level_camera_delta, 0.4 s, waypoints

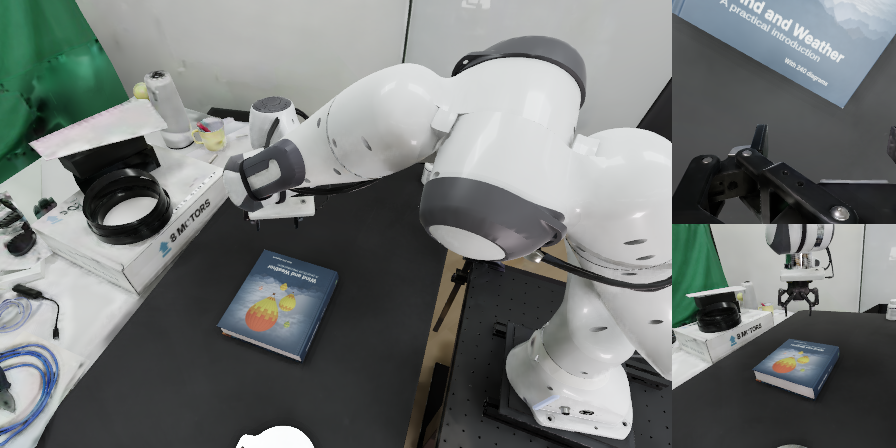R -143 695 611, -9 100 3, -98 -8 -17, 84. Camera 842, 0 75 67, 100 0 0

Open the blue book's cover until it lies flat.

R460567518500504499501
